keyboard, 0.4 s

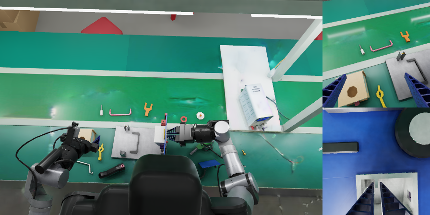R 30 1096 343, -93 36 7, -7 0 -100, 13. L -320 998 318, 24 59 77, 95 0 -30, 103. Camera 1227, 1 91 41, 100 -1 0

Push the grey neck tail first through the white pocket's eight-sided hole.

R> d30 r7 s20 i3 q6 l6 z47
